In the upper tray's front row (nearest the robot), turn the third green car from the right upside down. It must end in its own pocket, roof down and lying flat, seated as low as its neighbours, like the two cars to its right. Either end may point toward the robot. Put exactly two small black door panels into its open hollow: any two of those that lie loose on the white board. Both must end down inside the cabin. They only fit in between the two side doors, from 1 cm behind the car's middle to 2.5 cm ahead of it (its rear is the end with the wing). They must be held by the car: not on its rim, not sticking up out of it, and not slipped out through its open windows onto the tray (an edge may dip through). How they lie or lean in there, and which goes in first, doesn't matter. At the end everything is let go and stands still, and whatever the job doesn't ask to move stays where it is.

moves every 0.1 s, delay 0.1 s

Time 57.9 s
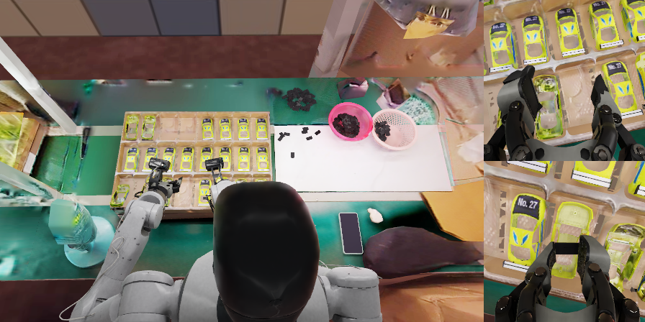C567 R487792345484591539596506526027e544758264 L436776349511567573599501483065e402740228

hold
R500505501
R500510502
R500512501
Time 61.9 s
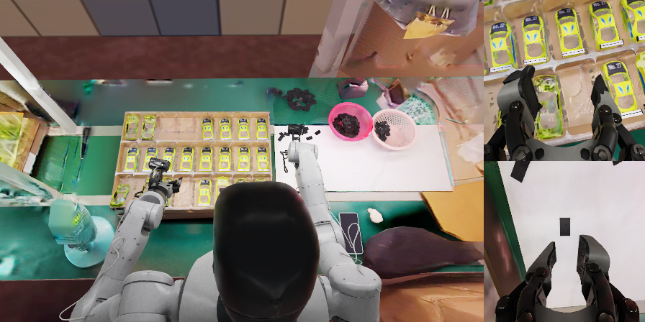C567 R567807389505592540600498491026e574753287 L436776349511567573599501483065e402740228

R500522507497501501500
R500522506
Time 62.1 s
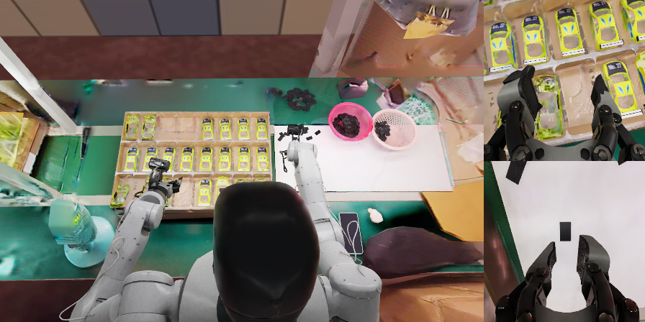C567 R567811390505592539600499491026e573752289 L436776349511567573599501483065e402740228

R499517503
R499512501
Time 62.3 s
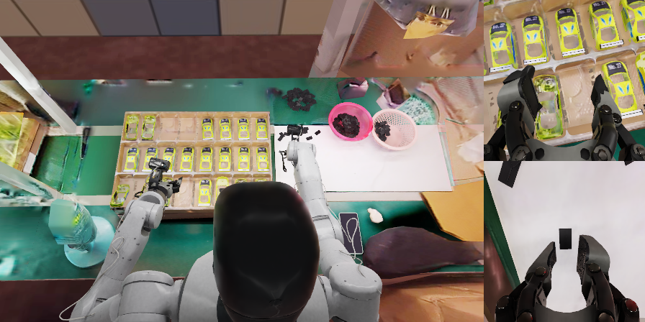C567 R567816391505592538600499491026e572751290 L436776349511567573599501483065e402740228

R499507501
R499506500
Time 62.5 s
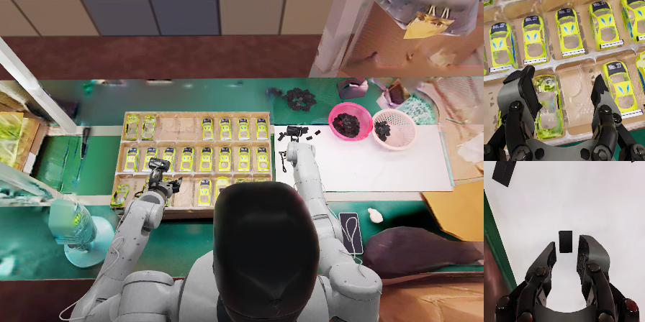C567 R567817391505593538600499491026e572750291 L436776349511567573599501483065e402740228

R499504499
R500504498
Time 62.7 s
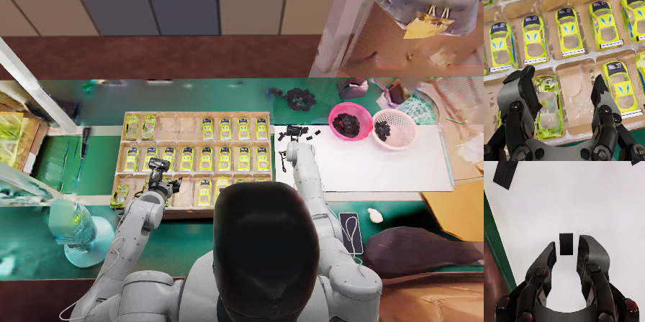C567 R567818392505592538600499490026e571750291 L436776349511567573599501483065e402740228

R500504498499500500474
R500504497499500500474
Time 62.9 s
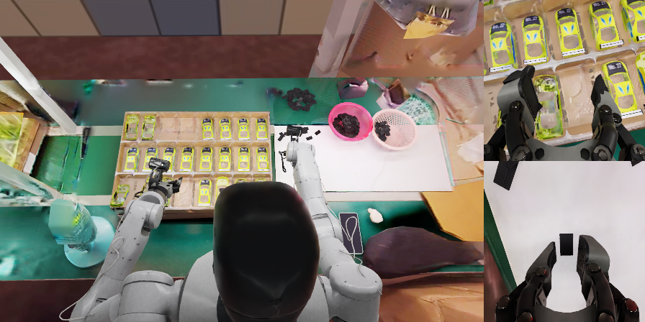C567 R567818392505592538600499491020e571750291 L436776349511567573599501483065e402740228

R501503497499500500486
R501503497499500500486
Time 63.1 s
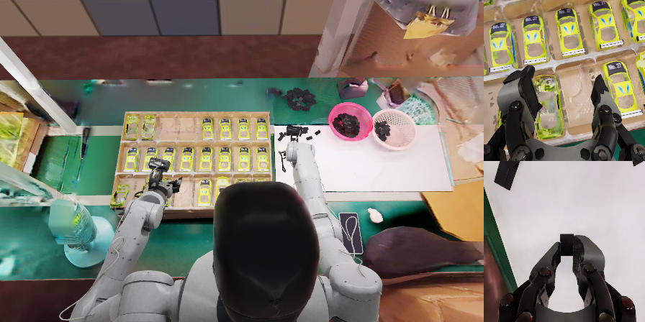C567 R566818392505592538600499491015e571750291 L436776349511567573599501483065e402740228

R500503497499500500486
R500494496501498500490
R500485495504496500490
R501466496509493500490
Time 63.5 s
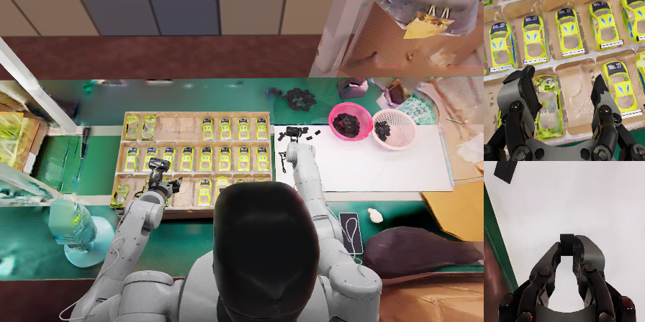C567 R566817391504592538600499492015e572751289 L436776349511567573599501483065e402740228

R501452496513490500490
R501449495514489500490
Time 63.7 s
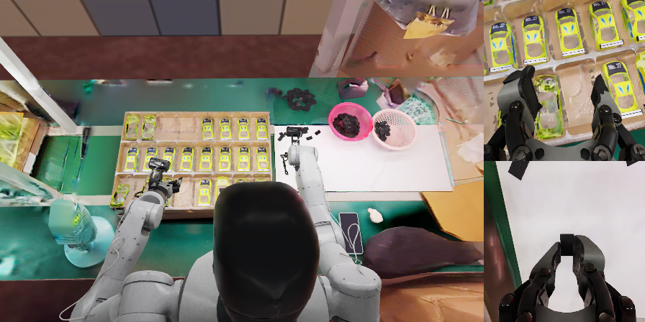C567 R566810389501590544600500498015e575755285 L436776349511567573599501483065e402740228

R501452494513490499490
R501464496510493499490
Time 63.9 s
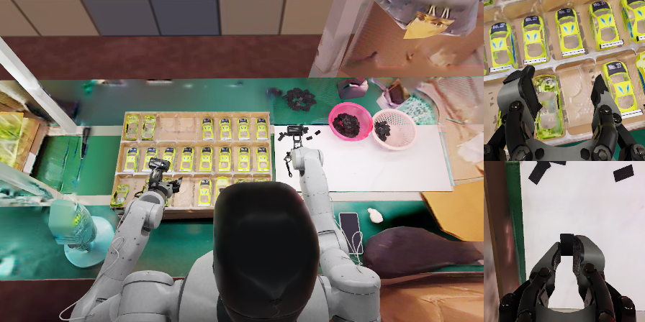C567 R566801388497586552600500506015e578757279 L436776349511567573599501483065e402740228

R501475498507496500490
R501487500504498500490
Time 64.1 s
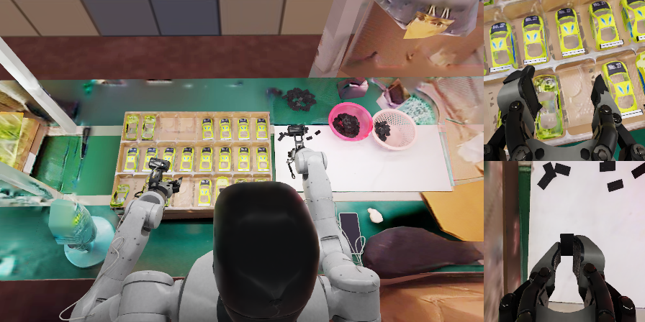C567 R566795387495582556599499511015e581759276 L436776349511567573599501483065e402740228

R501492502
R500496502
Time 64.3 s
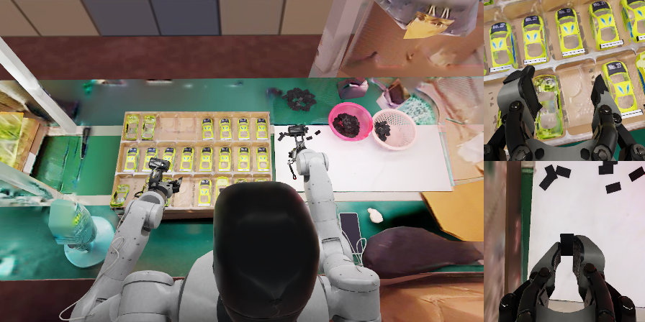C567 R566793387495582557599498512015e581759275 L436776349511567573599501483065e402740228

R500495503
R500495503
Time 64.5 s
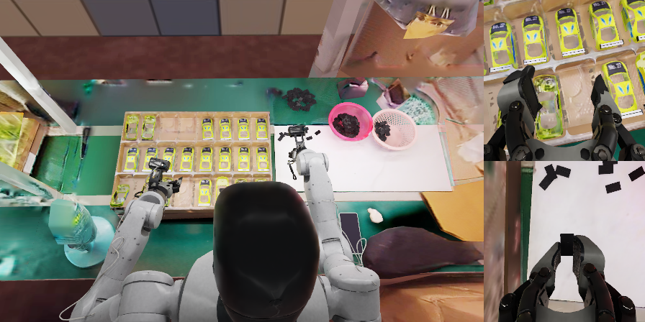C567 R566793387495582558599498512015e582759275 L436776349511567573599501483065e402740228

R500495503
R500496503
R500497502
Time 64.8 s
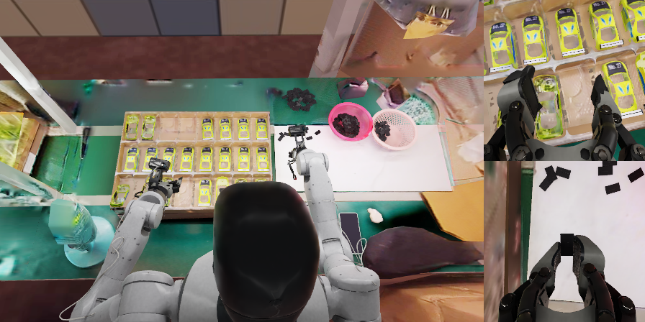C567 R566793387495581558599498512015e582759275 L436776349511567573599501483065e402740228

R500498501
hold
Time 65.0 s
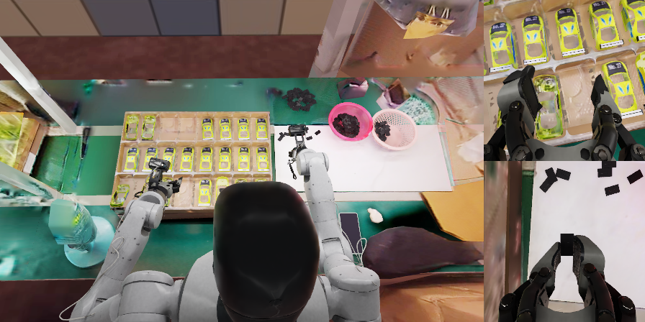C567 R566792387495581558599498512015e582759275 L436776349511567573599501483065e402740228

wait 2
R495494496501497501490
R490489493503493502490
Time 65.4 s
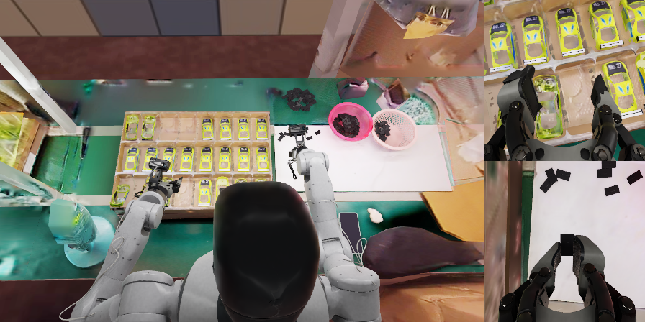C567 R566792387494581559599499513015e582759275 L436776349511567573599501483065e402740228

R481483485505487502490
R475480479506483502490
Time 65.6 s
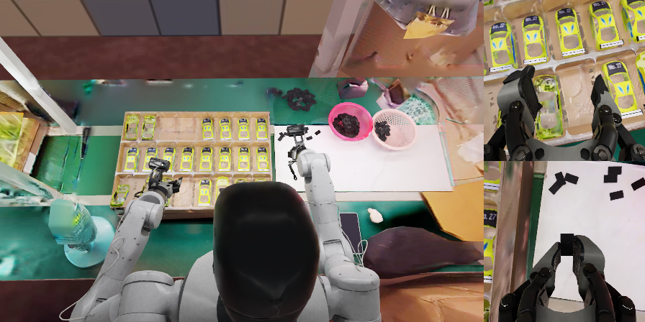C567 R563788386488579560598500519015e583760273 L436776349511567573599501483065e402740228

R458484472504478501490
R445492467501474500490
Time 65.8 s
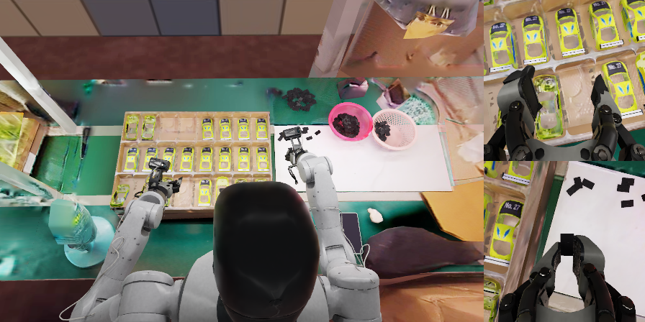C567 R557784382479576561594500533015e585761270 L436776349511567573599501483065e402740228

R434499463499471499490
R433501463498471498490e503498504
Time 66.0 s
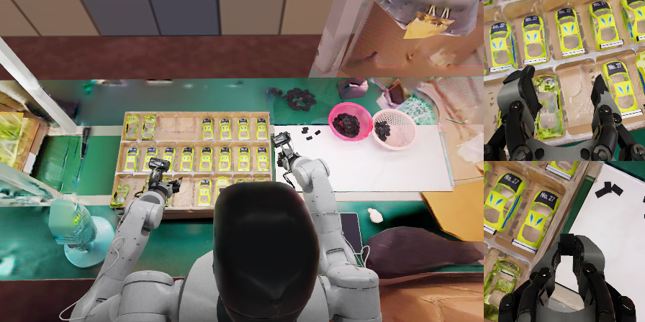C567 R544783376467576556586500551015e585761268 L436776349511567573599501483065e402740228

R431502463497471497490e501496511
R432500465498471497490
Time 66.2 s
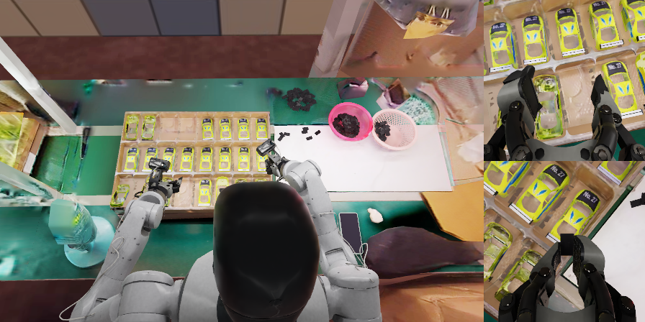C567 R530783368457577547574500568015e585761269 L436776349511567573599501483065e402740228

R431500465498471497490
R430501464498472498490
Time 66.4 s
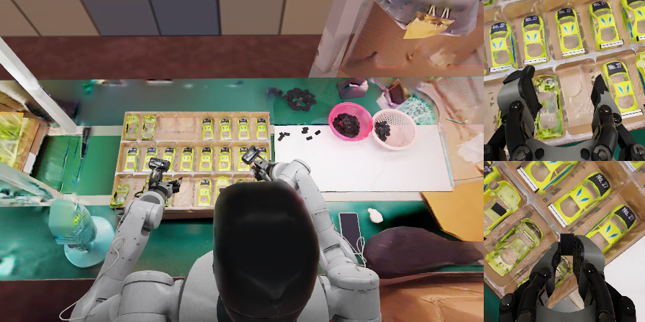C567 R517783361450579536558500581015e584760273 L436776349511567573599501483065e402740228

R435503467498474496490e485489527
R441506470498476494490e485485531
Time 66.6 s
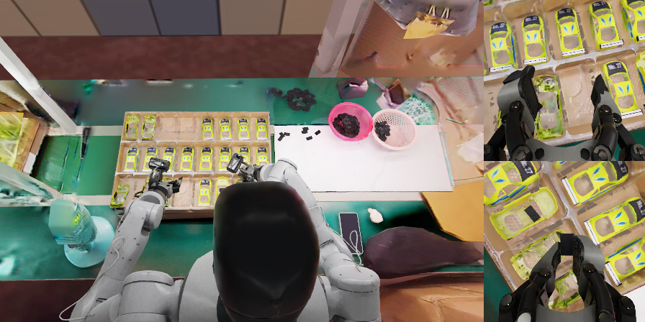C567 R502783355445580525541500591015e580758277 L436776349511567573599501483065e402740228

R460514479498483488490
R472521485498489484490
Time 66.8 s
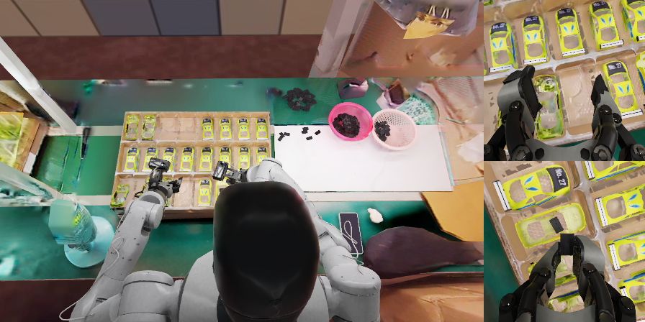C567 R492785349447584515527500596015e577756283 L436776349511567573599501483065e402740228

R482518491499493487490
R487512494500495491490e494485520
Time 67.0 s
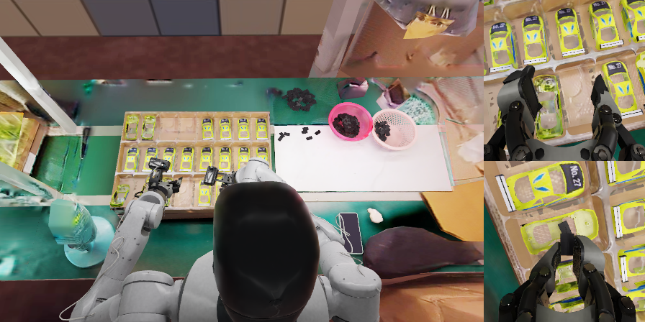C567 R487789347455589511520498598015e572753286 L436776349511567573599501483065e402740228

R495507498500498495490e503488516
R502504501501499497490
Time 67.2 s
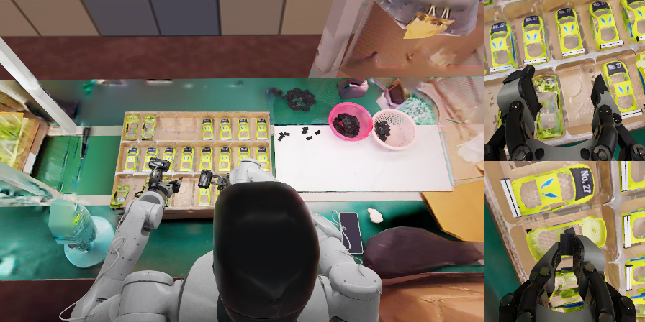C567 R485791345459591509518498598015e570751289 L436776349511567573599501483065e402740228

R502502501
hold
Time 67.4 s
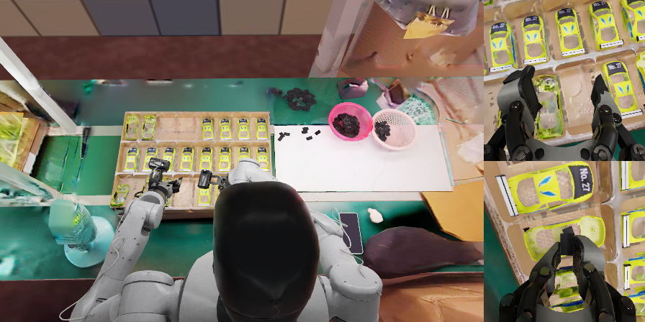C567 R485791346460591510517497598015e571750291 L436776349511567573599501483065e402740228

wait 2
R500506500
R501511501
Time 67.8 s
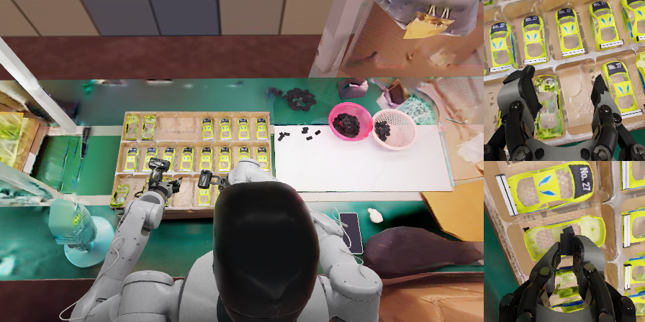C567 R485792346460591510517497598015e571750291 L436776349511567573599501483065e402740228

R501512501
R502512500e509493508
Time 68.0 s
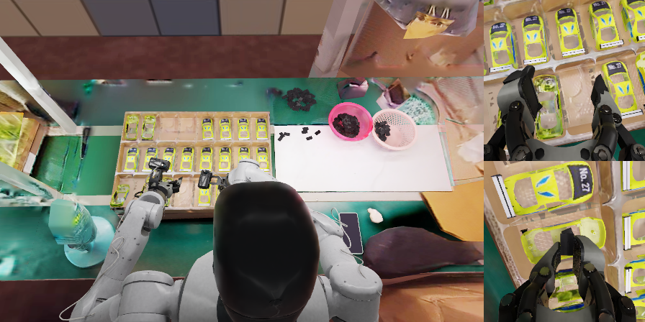C567 R485793346460591510517497598015e571750291 L436776349511567573599501483065e402740228

R501508499e509493508
R505504502
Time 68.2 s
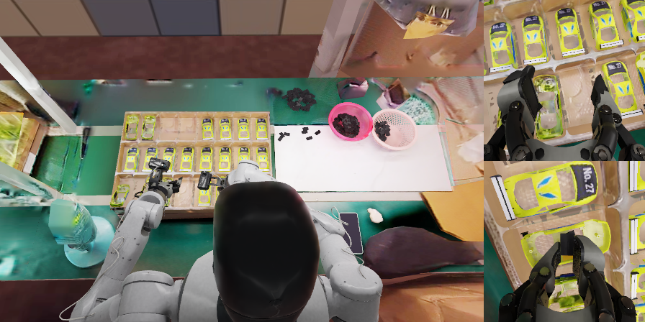C567 R484795346460591509517498598015e572750292 L436776349511567573599501483065e402740228

R502501501500500500514
R501500501500500500508
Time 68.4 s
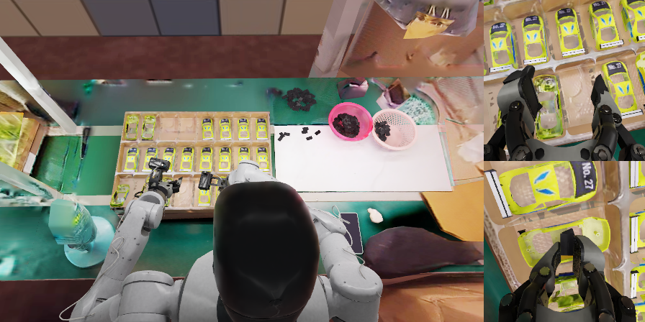C567 R485796346460591510517497598015e573749292 L436776349511567573599501483065e402740228

R501500500500500500506
hold
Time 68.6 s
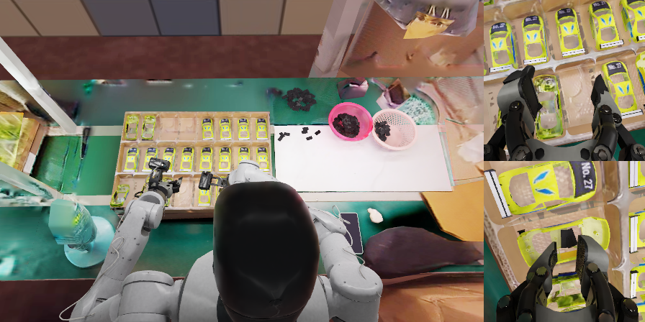C567 R485796346460591510517497598023e573749292 L436776349511567573599501483065e402740228

hold
hold
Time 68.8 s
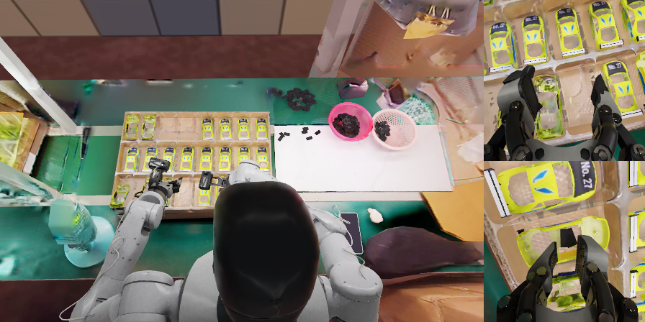C567 R485796346460591510517497598023e574749292 L436776349511567573599501483065e402740228

R501492501500501504500
R502485502500502507500
R506472505501504513500
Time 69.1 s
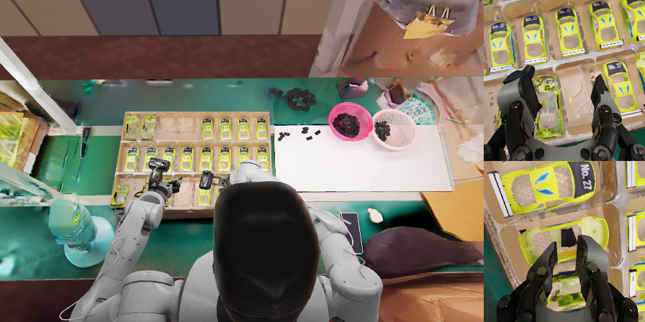C567 R485794346457590510518498598023e575749292 L436776349511567573599501483065e402740228

R509463506502506519500e535502491
R522467506503505518500e545501486
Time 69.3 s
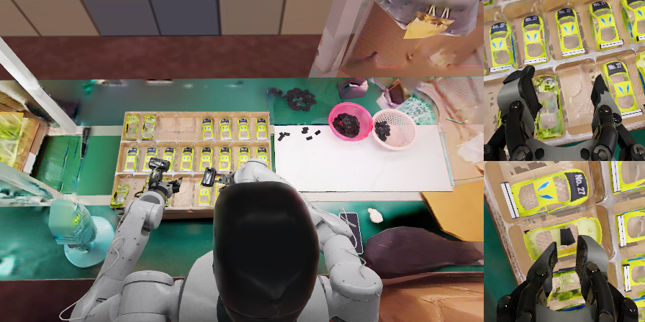C567 R486787347448584512521500598023e580750291 L436776349511567573599501483065e402740228

R535476504503503514500
R532487501502502509500
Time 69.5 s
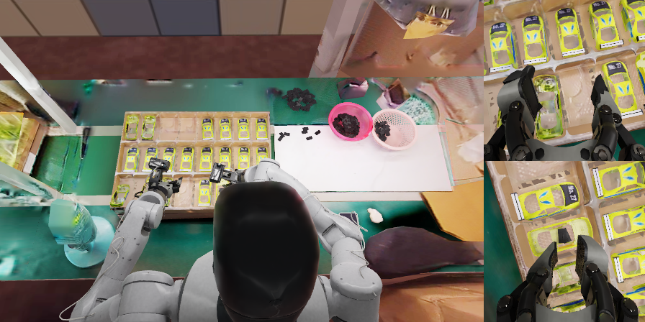C567 R490781348438577515524500597023e588750288 L436776349511567573599501483065e402740228

R524494501501501505500
R511498499
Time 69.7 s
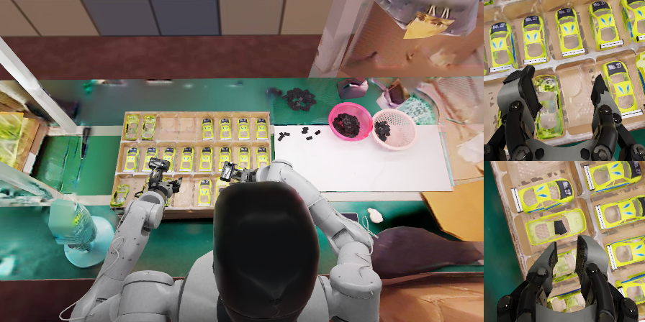C567 R496778348434573516524501597023e595750285 L436776349511567573599501483065e402740228

R505499501
R500500499
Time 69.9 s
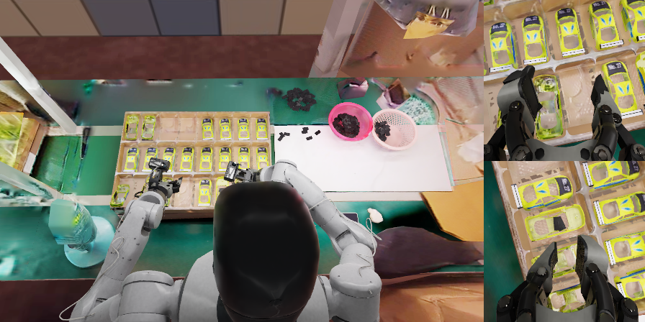C567 R498778348433572516525501597023e597750284 L436776349511567573599501483065e402740228

hold
hold
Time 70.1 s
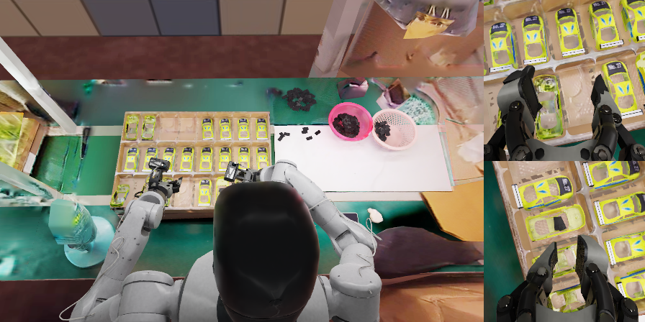C567 R498778348433572516524501597023e597750284 L436776349511567573599501483065e402740228

hold
hold
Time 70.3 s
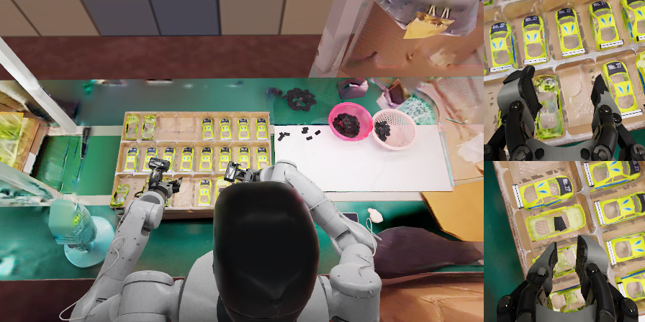C567 R498778348433572516524501597023e597750284 L436776349511567573599501483065e402740228

hold
hold
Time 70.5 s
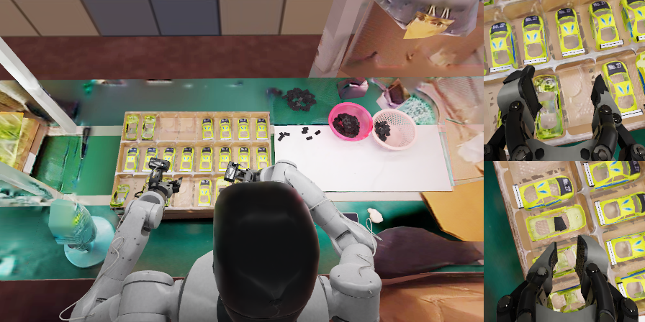C567 R498778348433572516524501597023e597750284 L436776349511567573599501483065e402740228

hold
hold
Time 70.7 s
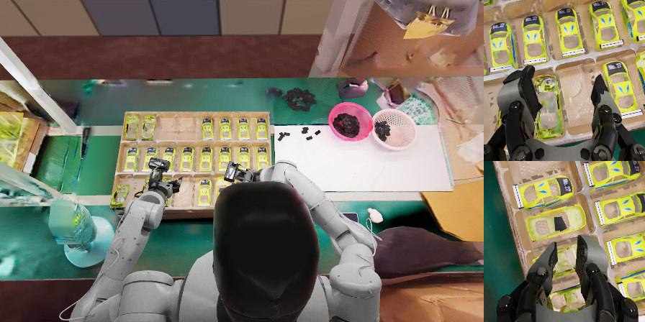C567 R498778348433572516524501597023e597750284 L436776349511567573599501483065e402740228

hold
hold
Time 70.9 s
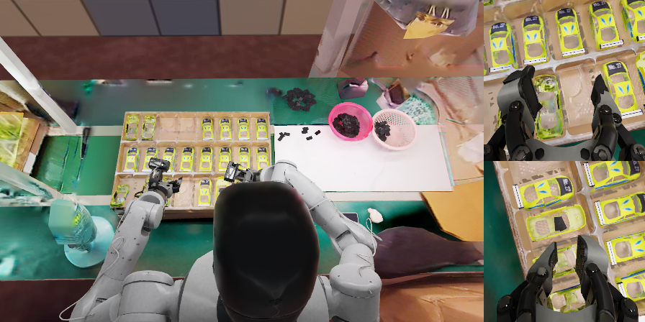C567 R498778348433572516524501597023e597750284 L436776349511567573599501483065e402740228

hold
hold
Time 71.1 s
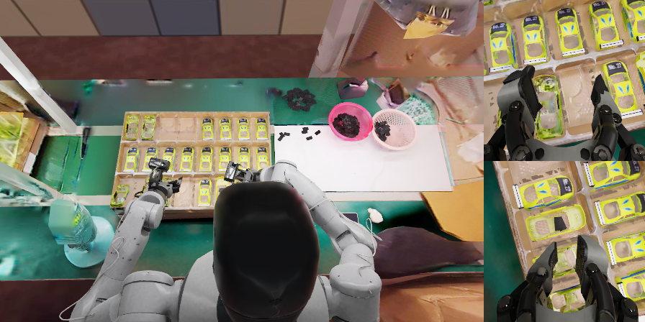C567 R498778348433572516524501597023e597750284 L436776349511567573599501483065e402740228

done
